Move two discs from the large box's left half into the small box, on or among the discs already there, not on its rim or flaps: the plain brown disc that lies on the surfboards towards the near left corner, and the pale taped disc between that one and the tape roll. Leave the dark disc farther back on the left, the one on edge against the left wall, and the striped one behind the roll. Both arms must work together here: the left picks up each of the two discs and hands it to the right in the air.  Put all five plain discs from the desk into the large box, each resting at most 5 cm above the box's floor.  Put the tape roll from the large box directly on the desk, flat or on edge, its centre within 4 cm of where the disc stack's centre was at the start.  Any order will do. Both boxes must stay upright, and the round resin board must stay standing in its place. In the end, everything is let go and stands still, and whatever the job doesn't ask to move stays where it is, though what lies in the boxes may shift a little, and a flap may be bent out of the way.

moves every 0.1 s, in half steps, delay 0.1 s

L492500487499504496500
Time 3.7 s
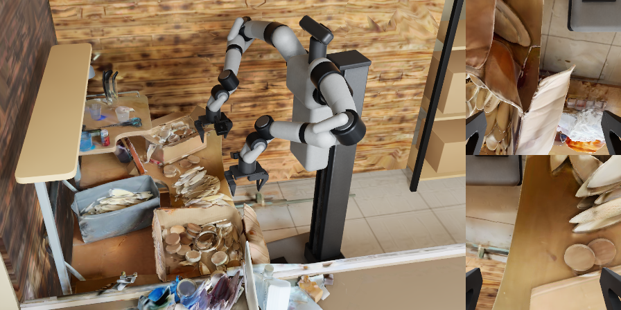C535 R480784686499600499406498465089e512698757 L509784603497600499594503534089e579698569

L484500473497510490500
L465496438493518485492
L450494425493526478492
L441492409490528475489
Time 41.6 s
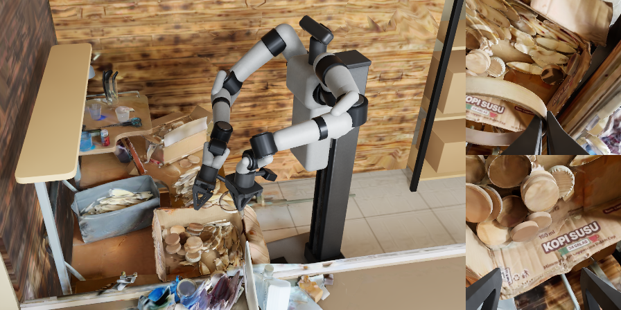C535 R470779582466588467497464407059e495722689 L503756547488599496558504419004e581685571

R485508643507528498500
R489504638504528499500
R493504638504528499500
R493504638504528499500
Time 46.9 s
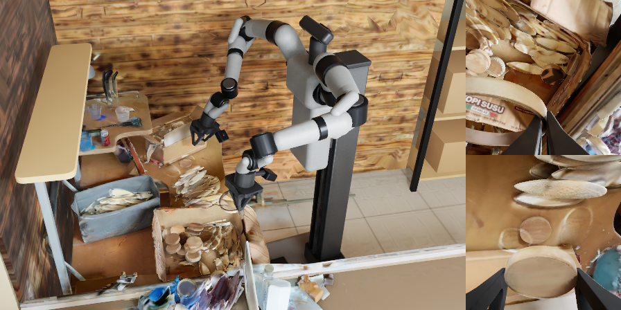C535 R465787685464593501437477426050e511697755 L503756547488599496558504419004e581685571

R528476368491492495490
R526488369491494495490e440532419
R524496373491496495490e443532411
R521492371491494495490
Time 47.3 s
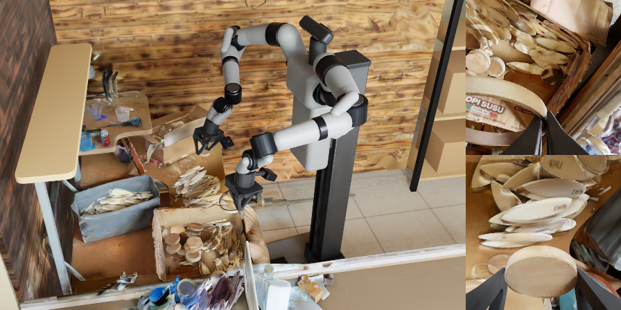C535 R470783659468594493439474425050e501703742 L503756547488599496558504419003e581685571

R527496372492492493490
R523494370491494495490
R530502375494496494490
R531498373492496493490
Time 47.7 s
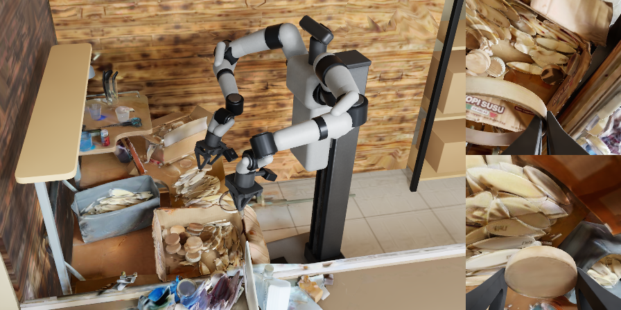C535 R474782634471595486442471424050e494711724 L503756547488599496558504419003e581685571

R530494370492494493490
R531496373492494493490
R533498374492494493490
R536498370492492493490
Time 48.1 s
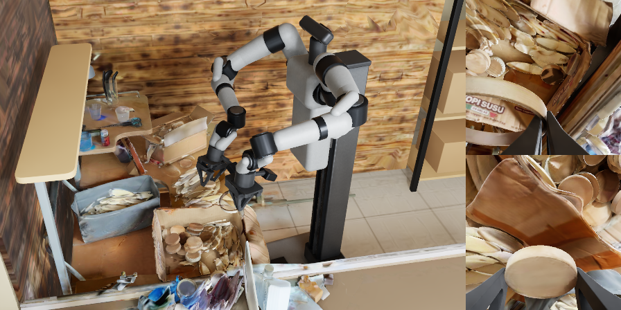C535 R478782605476595479443469424050e493718701 L503756547488599496558504419003e581685571

R534494370491492495490
R534496370491492495490
R530498370491492495490
R521528382491492495490
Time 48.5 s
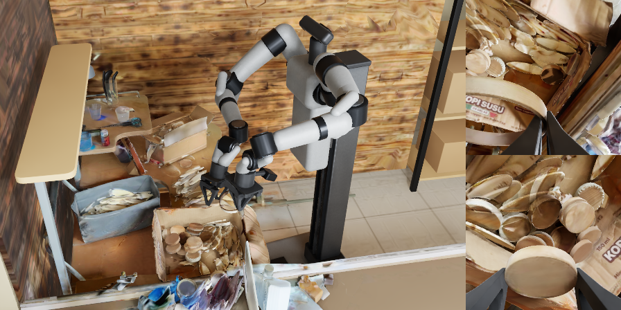C535 R482782583481595474444468424050e497723683 L503756547488599496558504419003e581685571

R512554390492494497490
R503586427
R496592452
R498578470
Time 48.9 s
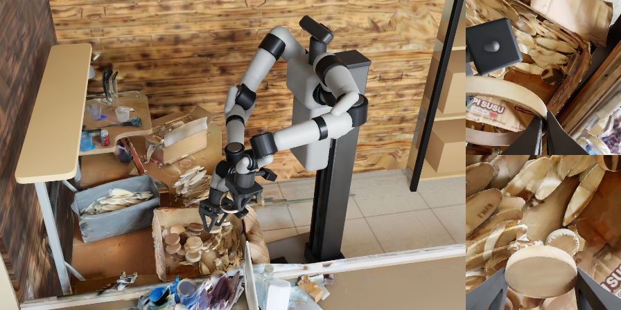C535 R481796565483594470445466423050e508726665 L503756547488599496558504419003e581685571

R502562477
R510534478
R518520485e513522492
R511504487e502526505
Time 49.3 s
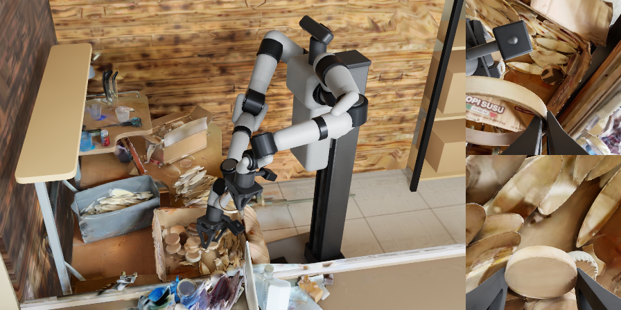C535 R480808563483594471445466424050e516726656 L503756547488599496558504419003e581685571

R506502496
hold
hold
hold
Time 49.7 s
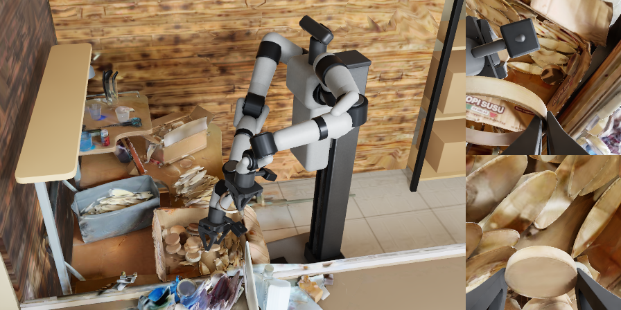C535 R481809561484594469445465424050e517729656 L503756547488599496558504419003e581685571

R499498502502498501514
R499498502500500500511
R497500501500500500510
hold
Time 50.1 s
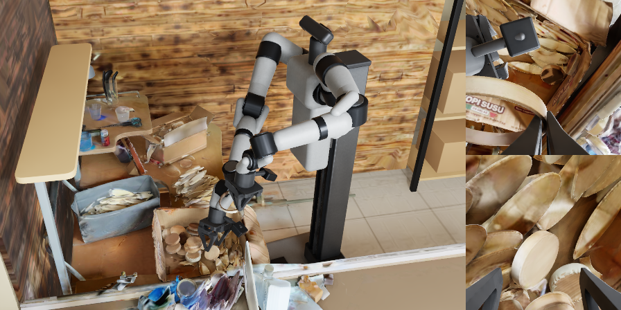C535 R482809561485594469445466423059e517729656 L503756547488599496558504419003e581685571

hold
hold
hold
hold
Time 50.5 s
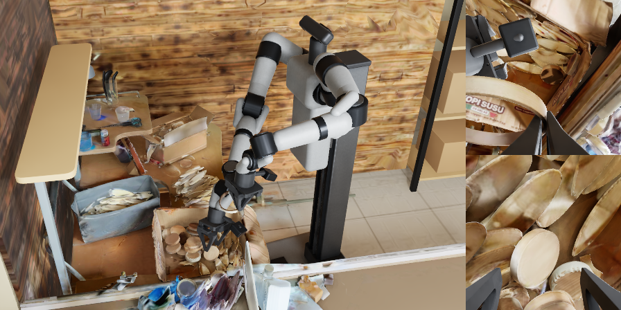C535 R481809562484594469445466423059e516729657 L503756547488599496558504419003e581685571

hold
R503480503
R507460509
R504416518e451506561
R501394532e441498570
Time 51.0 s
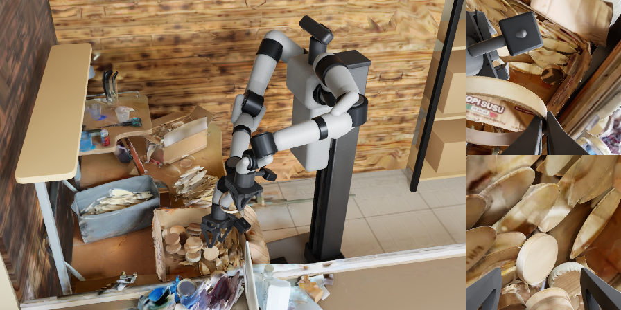C535 R484802562485594469446466423059e513728660 L503756547488599496558504419003e581685571

R501396558504502501500
R495404579506504502500
R477446611512506502500
R469480629515508501500
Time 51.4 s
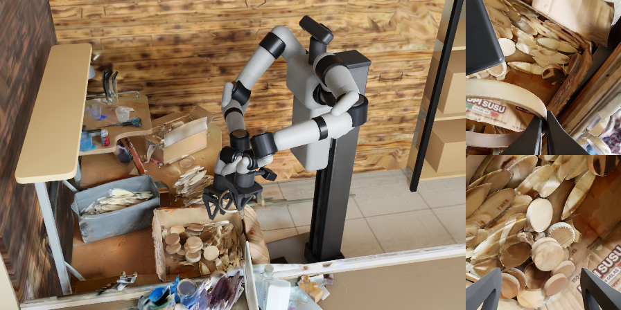C535 R485779575484594470447466423059e500725678 L503755548487599496558504419004e581685571

R462504641517510500500
R461510643518508498500
R465508640516508497500
R465508640515508499500
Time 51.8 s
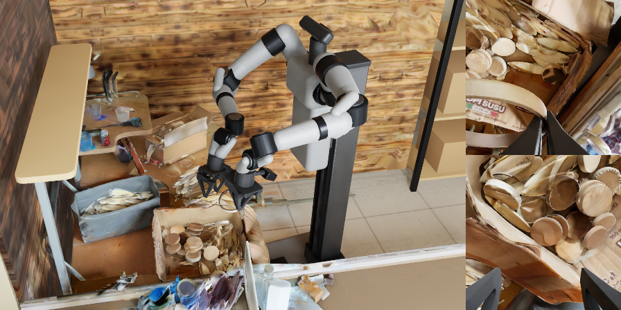C535 R479780598483596480444474422059e493721695 L503755548488599496558504419004e581685571

R466510641517508500500
R469510640518508498500
R472506639516508497500
R472506639516506497500
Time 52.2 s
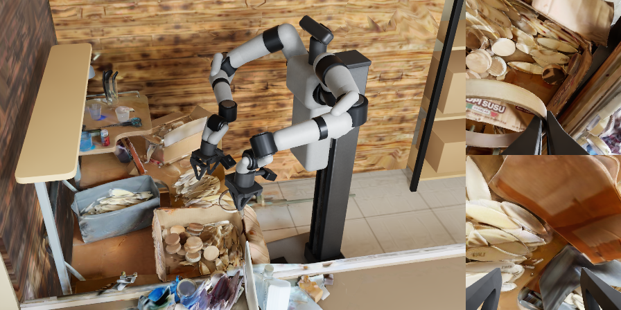C535 R473781625482598490440481422059e492715715 L503756548488599496558504419004e581685571

R472506637516506497500
R474506637516506497500
R476506638515506499500
R474506637515506499500
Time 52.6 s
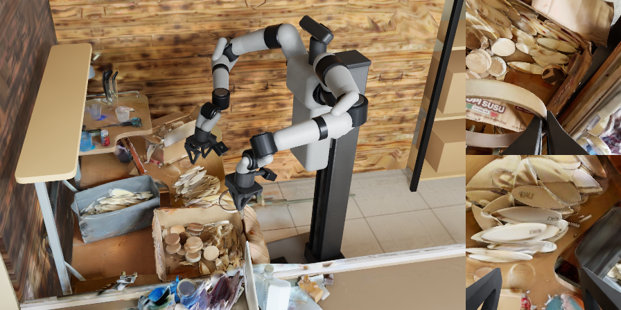C535 R466782651483599501438490422059e496708733 L503756548488599496558504419004e581685571

R470516630513506498500
R468524625511506500500
R466554611509504499500
R460580600507504498500
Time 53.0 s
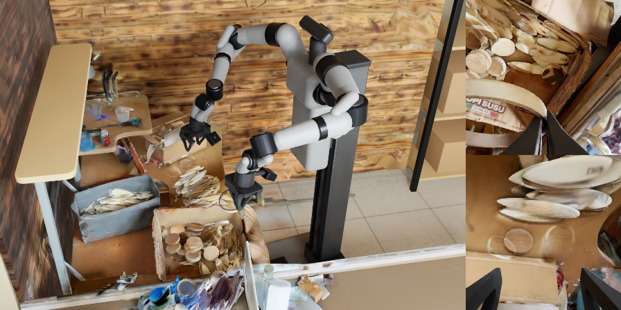C535 R459786676482598510436496423059e502702746 L503756548488599496558504419004e581685571

R469592576
R473586552
R481560529
R489540513
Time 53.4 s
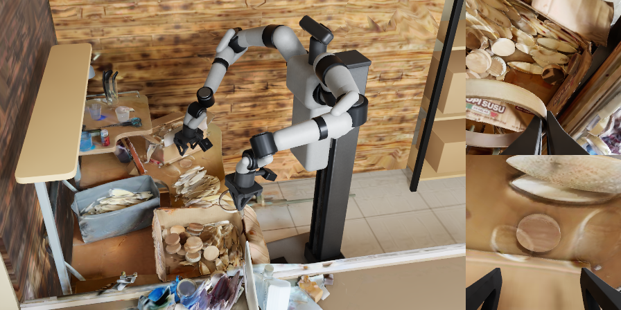C535 R453803692484598514435501424059e504706749 L503756548488599496558504419004e581685571

R494516498
R495502496
hold
hold
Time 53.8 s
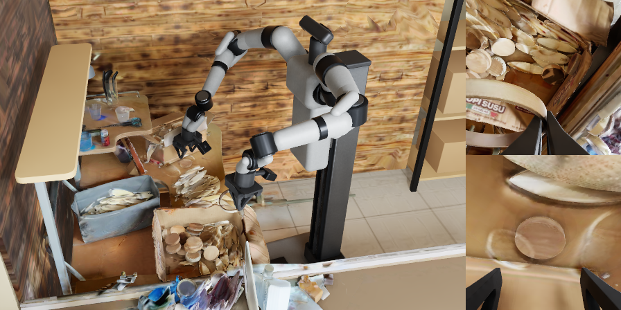C535 R451806692484598514435500424059e503709748 L503756548488599496558504419004e581685571

hold
R498520499
R499540502
R501554504
R501554503
R500538500
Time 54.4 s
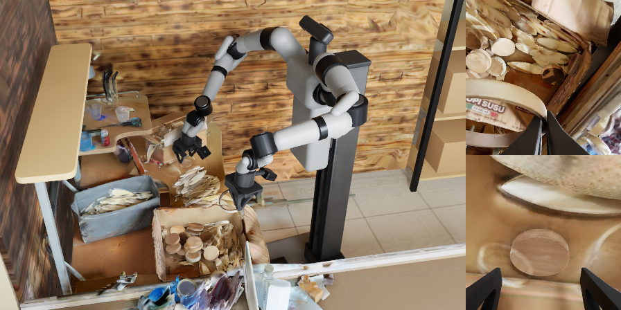C535 R451813693484598514435500424059e503713747 L503756548488599496558504419004e581685571

R498522499
R495512496
R496510499
R501508498498500499460
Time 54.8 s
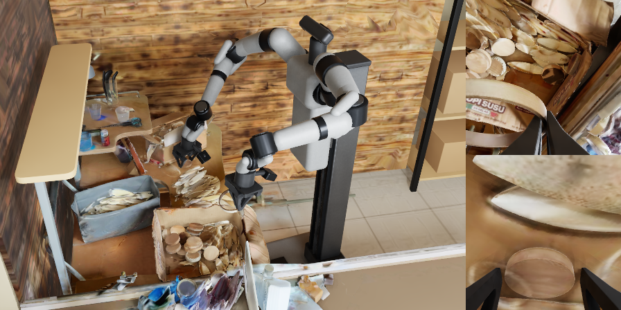C535 R450818694484598514435500424059e502716746 L503756548488599496558504419004e581685571

R501504498498500499460
R502504501500500500460
R502504501500500500460
R502504501500500500460
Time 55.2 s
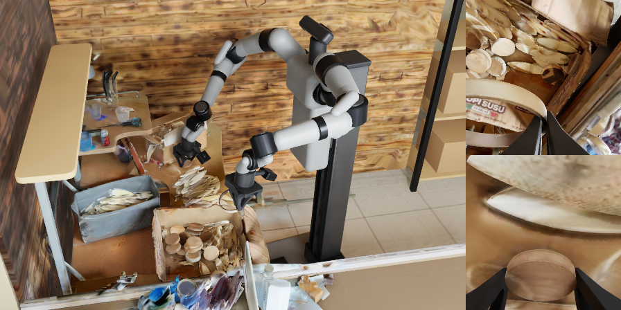C535 R450818694484598513435499424049e502716746 L503756548488599496558504419004e581685571

R506484496
R510466491
R516422480
R520390480
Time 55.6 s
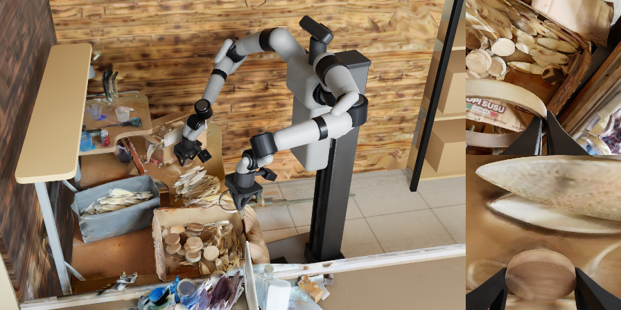C535 R452812691484598512436499423049e503712747 L503756548488599496558504419004e581685571

R522378468
R525380460500504500490
R533404431497502497490
R534424410494500498490
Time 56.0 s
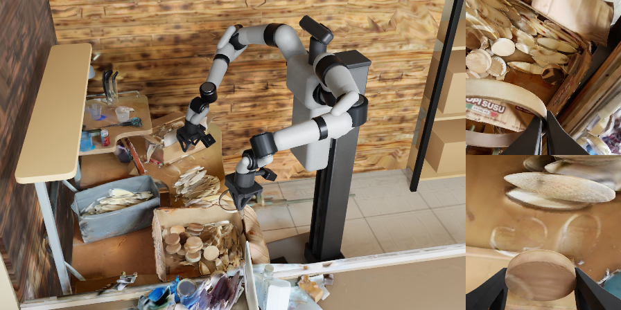C535 R456791683483598512436498423049e503703747 L503756548488599496558504419004e581685571

R537458384491498497490
R542480371489496496490
R539490367489496496490
R538494371491498495490
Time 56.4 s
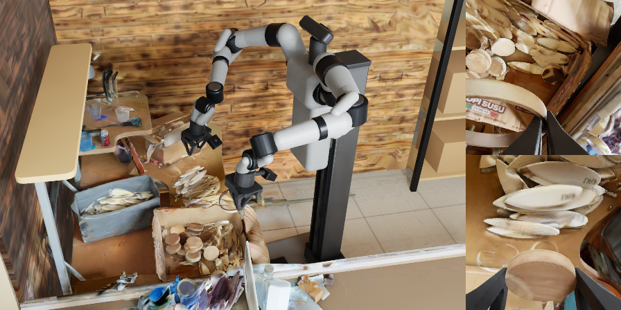C535 R463783660485599505437494422049e498704738 L503756548488599496558504419004e581685571

R533494372491500495490
R538498369489498494490
R538498369489496496490
R538496371491496497490
